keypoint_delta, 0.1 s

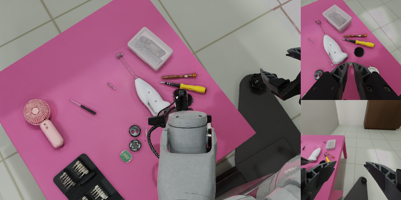R 304 963 361, -51 58 64, 79 3 61, 79. L 66 1079 271, -3 90 44, 100 1 4, 10. Camera 1133, 0 96 27, 100 0 0

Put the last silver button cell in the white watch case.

L532503490501500501510501503
